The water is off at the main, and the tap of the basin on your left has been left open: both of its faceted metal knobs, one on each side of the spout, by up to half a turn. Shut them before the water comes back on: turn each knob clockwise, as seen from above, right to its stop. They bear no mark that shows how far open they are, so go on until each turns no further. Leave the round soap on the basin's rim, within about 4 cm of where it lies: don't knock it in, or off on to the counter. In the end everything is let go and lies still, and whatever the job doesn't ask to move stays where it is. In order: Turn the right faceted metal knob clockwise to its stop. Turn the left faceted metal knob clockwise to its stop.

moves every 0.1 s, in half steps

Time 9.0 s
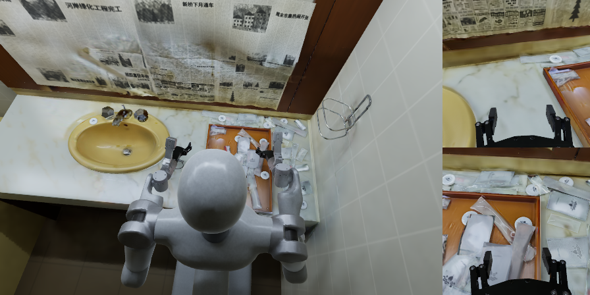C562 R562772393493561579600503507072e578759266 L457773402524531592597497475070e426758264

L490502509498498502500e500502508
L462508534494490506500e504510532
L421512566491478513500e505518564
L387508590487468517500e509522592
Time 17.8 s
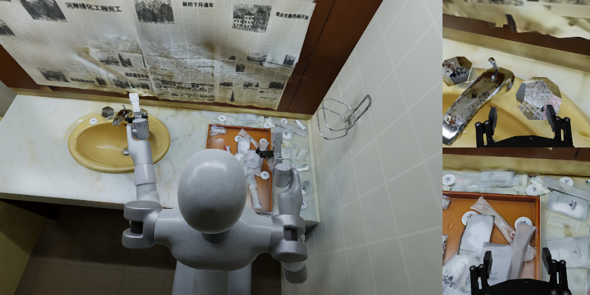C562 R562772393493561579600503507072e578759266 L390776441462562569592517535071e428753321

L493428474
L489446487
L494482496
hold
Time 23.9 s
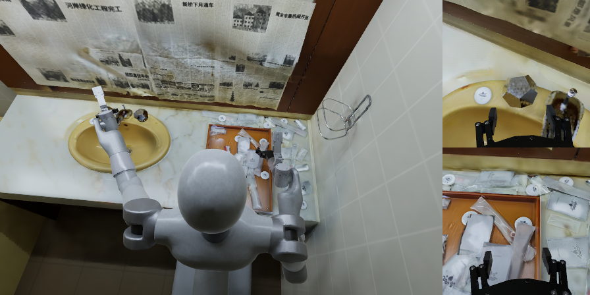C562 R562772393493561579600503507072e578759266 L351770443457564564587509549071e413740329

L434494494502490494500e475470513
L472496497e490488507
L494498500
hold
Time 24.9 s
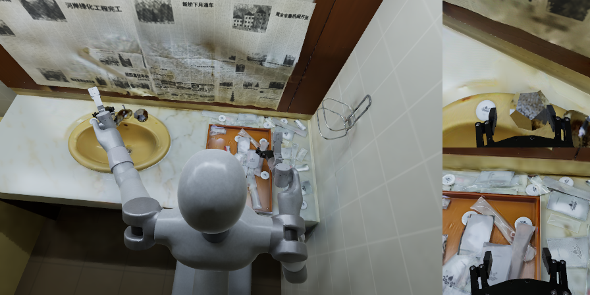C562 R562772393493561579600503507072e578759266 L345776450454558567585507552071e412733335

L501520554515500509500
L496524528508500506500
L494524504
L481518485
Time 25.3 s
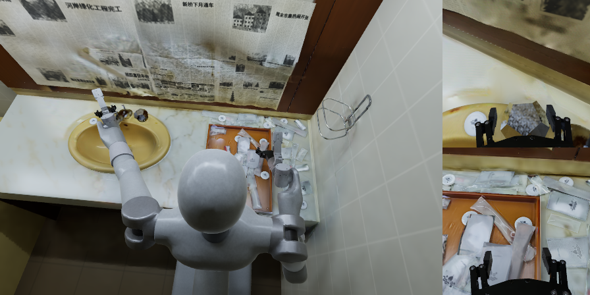C562 R562772393493561579600503507072e578759266 L344780455453553571585507552071e412727340

L475512475
L487510473496500500500
L494512466492498498500
L494512464488496497500
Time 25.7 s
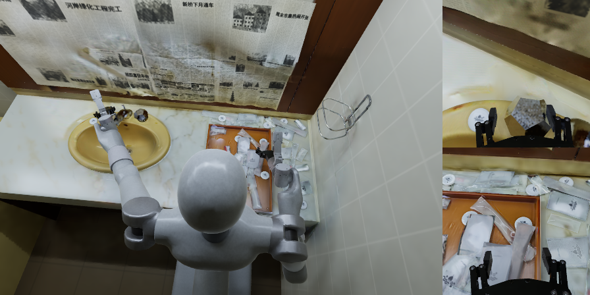C562 R562772393493561579600503507072e578759266 L344779452455554571586505551071e411731336

L494510464486496495500
L492506464486498495500
L492500468488498495500
L497492476490498497500
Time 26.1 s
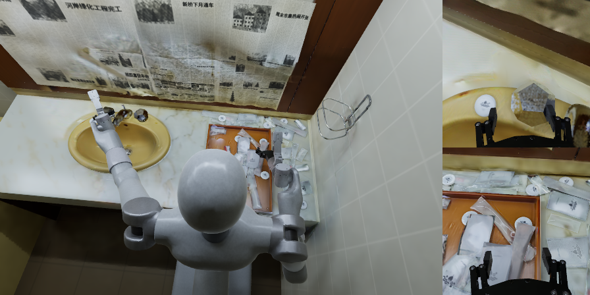C562 R562772393493561579600503507072e578759266 L344780447457562565586506551071e410734334

L503484482494498498500
L501478484
L499478482
L497488486
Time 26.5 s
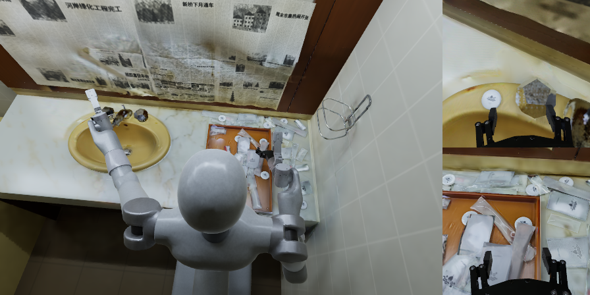C562 R562772393493561579600503507072e578759266 L344776443457564564586506551071e410736332

L498496494
hold
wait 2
L503502528506500506500
L511504557515500511500
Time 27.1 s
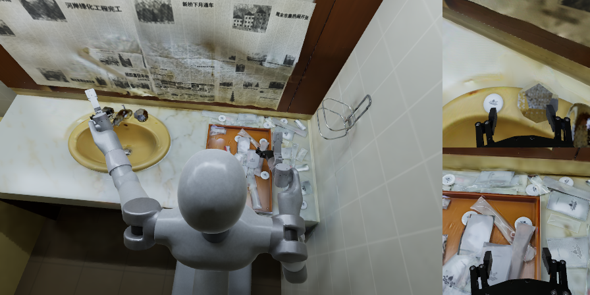C562 R562772393493561579600503507072e578759266 L344775446454560566585507552071e410735333

L518504543510502505500
L508512540510502505500
L495516550517500511500
L496524530508500506500
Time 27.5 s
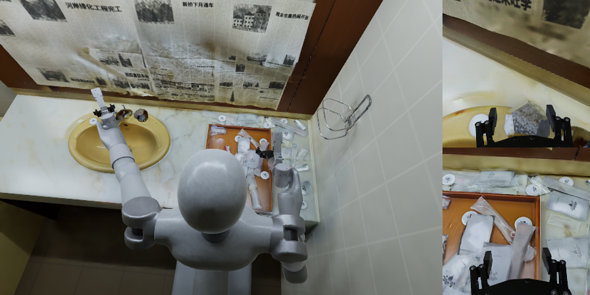C562 R562772393493561579600503507072e578759266 L344778455451550571585507553071e412729339

L494524504
L483516487
L475512477
L484512469
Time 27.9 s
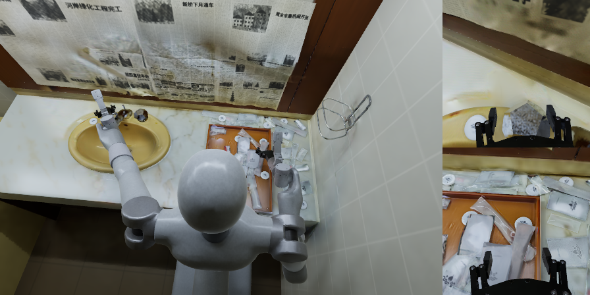C562 R562772393493561579600503507072e578759266 L343780455453549573586505551071e411727340

L492512460494498500500
L500500500500500500500
L500500500500500500500
L500502494
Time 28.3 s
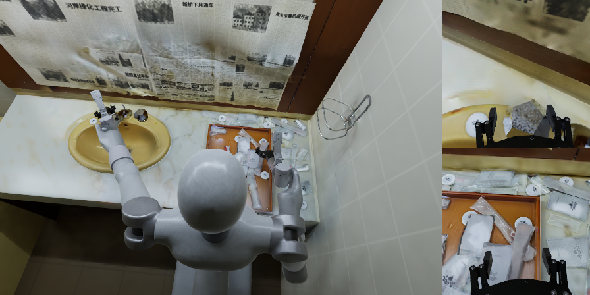C562 R562772393493561579600503507072e578759266 L344779454454550573586505551071e411730338

L498498494
hold
L498504498
L498504498
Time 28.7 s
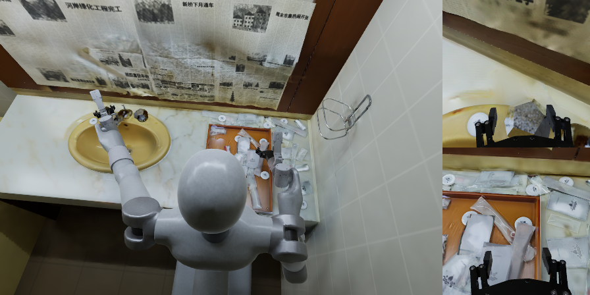C562 R562772393493561579600503507072e578759266 L343779454454550573586505551071e411731337

L500504498
hold
hold
L497506490498498502500
L495510482494496504500
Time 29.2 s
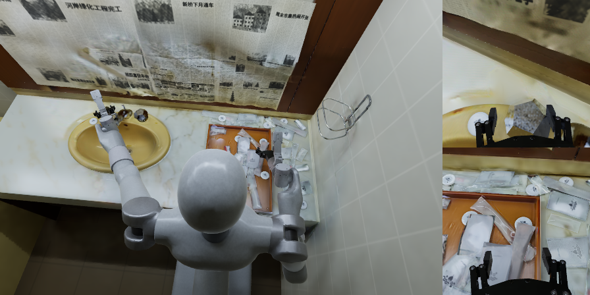C562 R562772393493561579600503507072e578759266 L344779454453550573586506551071e411731336

L495514476492496500500
L495518472490498497500
L494518468488498495500
L492518466486498493500
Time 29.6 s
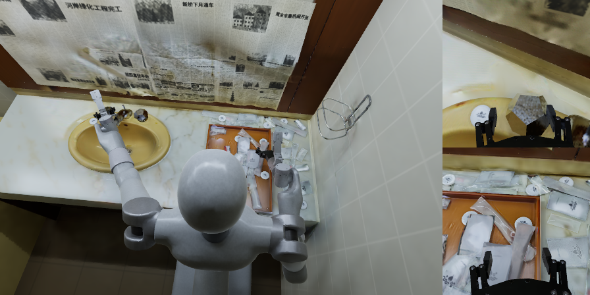C562 R562772393493561579600503507072e578759266 L345779451454555570586506551071e411734334

L490512466484498493500
L488506467484498493500
L495498472488498495500
L503488480492498496500
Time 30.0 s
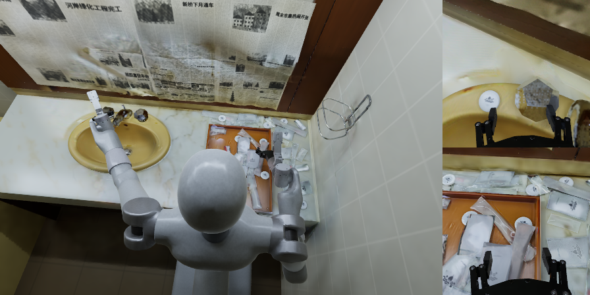C562 R562772393493561579600503507072e578759266 L344780444456564563585507552071e410734333

L505476488
L501470488
L500484492
L498492500
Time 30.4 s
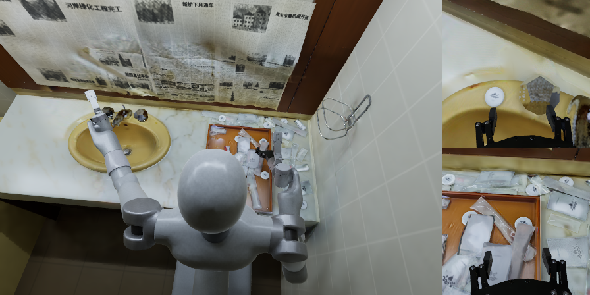C562 R562772393493561579600503507072e578759266 L344776442456565563585507552071e410736331

L502494504
L502494504
L502494504
L502496504
L502496502
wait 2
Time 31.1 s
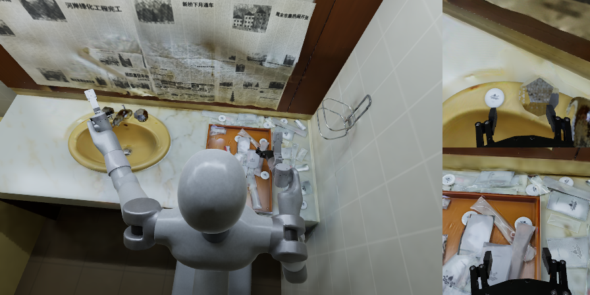C562 R562772393493561579600503507072e578759266 L344775442456564563585507552071e410736331

hold
hold
L508502530508500504500
L515502559517502509500
L519504549510502507500
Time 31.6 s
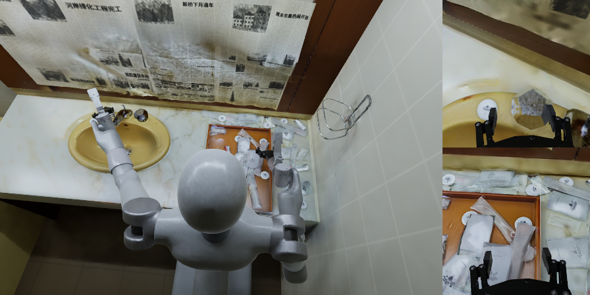C562 R562772393493561579600503507072e578759266 L345776449455558568585506552071e411734334

L506512542510500507500
L495514552517500511500
L496522530508500506500
L492520504
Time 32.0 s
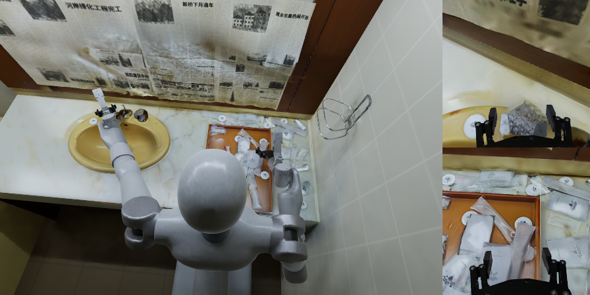C562 R562772393493561579600503507072e578759266 L344779456452550572585507553071e412727340

L485508491
L483502485
L489502479
L495506474
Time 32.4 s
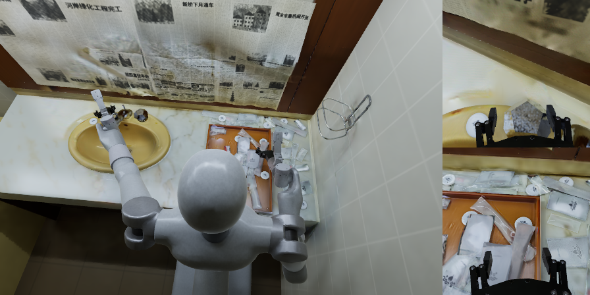C562 R562772393493561579600503507072e578759266 L344779454453550573585506552071e412730338

L497510472494498498500
L499514472488498495500
L497512472486498495500
L492508470488500495500
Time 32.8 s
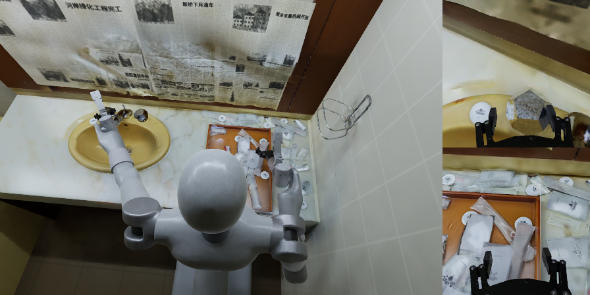C562 R562772393493561579600503507072e578759266 L345780450455556569586506551071e411733335

L491502472488500495500
L489496475488498495500
L495486480490498497500
L503478486494498496500
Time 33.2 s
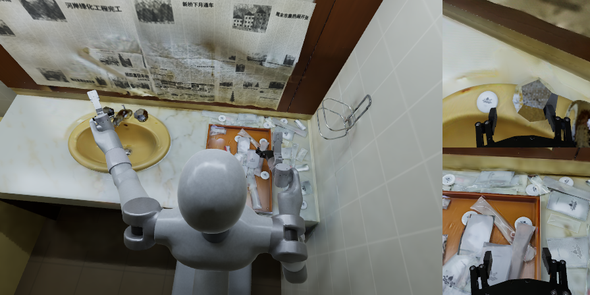C562 R562772393493561579600503507072e578759266 L344779445457564564586506551071e410734333

L501474486
L497474482
L495486486
L494494494
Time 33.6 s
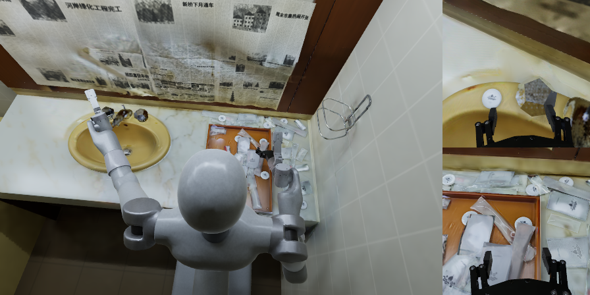C562 R562772393493561579600503507072e578759266 L344776443458564564586506551071e410736331

hold
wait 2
L503500528508500508500
L511502559517500513500
L518506545508500508500
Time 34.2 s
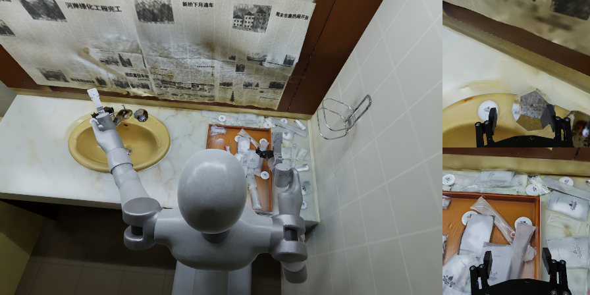C562 R562772393493561579600503507072e578759266 L345776449454557568585507552071e411734334

L508512540508500506500
L495514550517500511500
L496524530510502505500
L496524506
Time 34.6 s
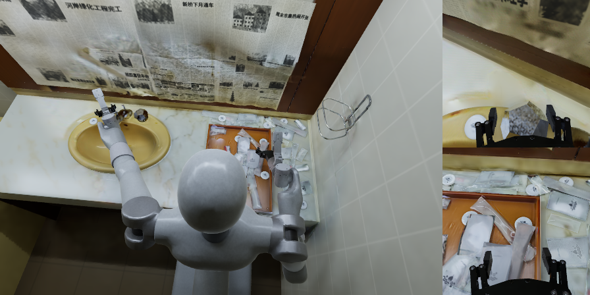C562 R562772393493561579600503507072e578759266 L344780456452550572585507552071e412727340

L485512489
L481504485
L489506479
L495508474
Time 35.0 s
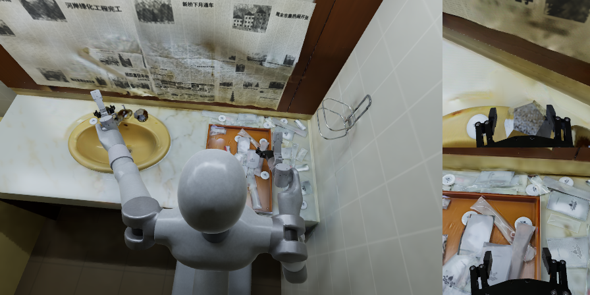C562 R562772393493561579600503507072e578759266 L343779454453549573586505551071e411729338

L496510470492498500500
L496514470488496497500
L494514468486496495500
L494514466484498493500
